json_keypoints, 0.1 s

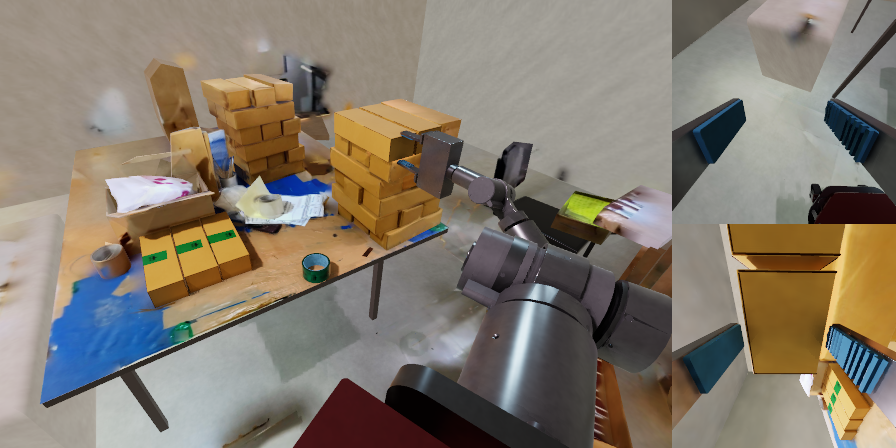R 353 -856 394, 92 -38 0, 0 0 -100, 74. L 465 379 2, 74 2 -67, 2 -100 -1, 74. Base. Head -55 35. Camera 22 -62 734, 47 -67 -58, -82 -58 0
{"right": {"points": [241.8, -809.6, 394.9, 352.9, -855.5, 441.5, 352.4, -855.6, 347.5]}, "left": {"points": [376.0, 376.7, 82.9, 465.3, 331.9, 1.6, 463.8, 425.9, 2.4]}, "base": [0.0, 0.0, 0.000], "head": [-0.955, 0.619]}

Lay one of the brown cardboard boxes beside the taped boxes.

{"right": {"points": [244.8, -810.8, 394.7, 355.8, -856.8, 441.2, 355.4, -856.9, 347.2]}}
